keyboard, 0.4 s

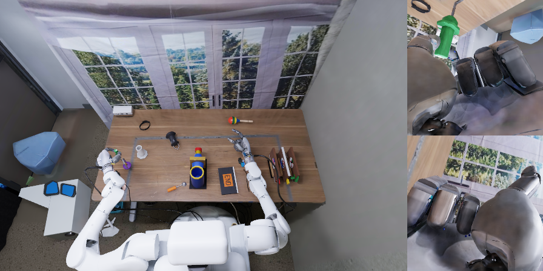R 141 1251 766, -90 -15 41, -31 -43 -85, 95, tips -59 -116 225, -58 -230 224, -17 -149 123, 4 -150 118, 19 -160 112. L -531 1192 634, 18 78 60, -95 0 30, 15, tips -64 148 221, -66 174 223, -35 144 125, -13 145 122, 3 153 113. Camera 1442, -2 85 53, 100 2 0

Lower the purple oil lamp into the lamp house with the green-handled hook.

L> d16 r4 e5 x15
